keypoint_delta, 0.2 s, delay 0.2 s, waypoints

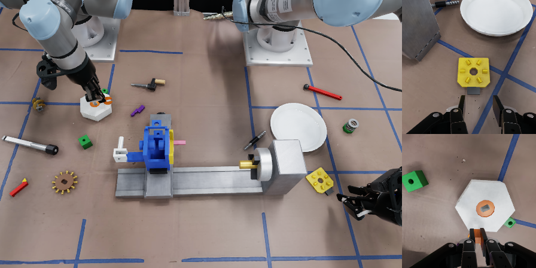R -267 715 522, 16 99 4, -27 1 96, 12. L 442 739 241, -30 82 49, 85 0 52, 41. Camera 792, 5 87 49, 100 -5 0

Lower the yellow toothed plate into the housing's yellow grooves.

R537499498496500510503500488 L486521509496499498504499502
